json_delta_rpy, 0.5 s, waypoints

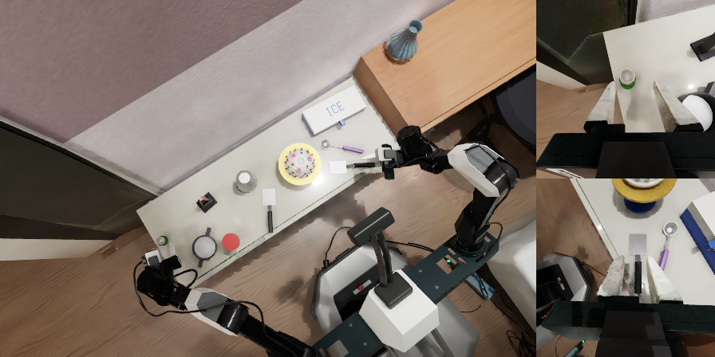R 350 -210 114, 42 64 -64, 84 -55 0, 35. L 524 510 85, 73 -23 -64, -30 -95 0, 55. Camera 350 197 1418, 12 -8 -99, -59 -81 0

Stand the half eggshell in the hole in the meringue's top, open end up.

{"right": {"position": {"x": 0.1, "y": -0.3, "z": -0.2}, "grip": 0.35}, "left": {"position": {"x": 10.9, "y": 6.7, "z": 1.6}, "rotation": {"roll": 0.0, "pitch": -0.6, "yaw": 3.6}}}
